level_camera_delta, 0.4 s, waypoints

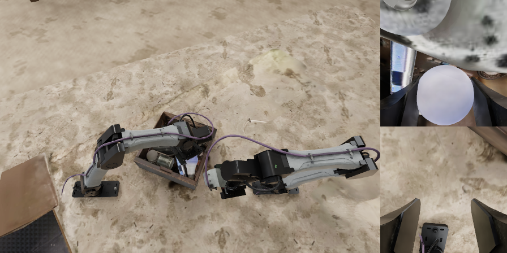R 132 762 150, -48 88 -3, -18 -6 98, 62. L -10 872 281, -2 99 10, 84 -4 54, 57. Camera 919, -1 89 46, 100 1 0

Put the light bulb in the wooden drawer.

R500500500500500500499 L498509502500500499485
